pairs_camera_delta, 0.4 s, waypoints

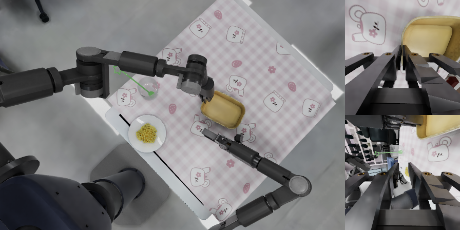R 127 68 986, -72 -41 56, 42 40 82, 21. L 129 -62 1104, 18 27 95, 84 45 -29, 3. Camera 1153, 0 -15 -99

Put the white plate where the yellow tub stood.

R: position x=-1 y=+1 z=+2 rotation rx=+0.2 ry=-0.2 rz=-0.2 grip=+2 | L: position x=+1 y=+2 z=+16 rotation rx=-0.6 ry=+0.1 rz=-0.1 grip=-3
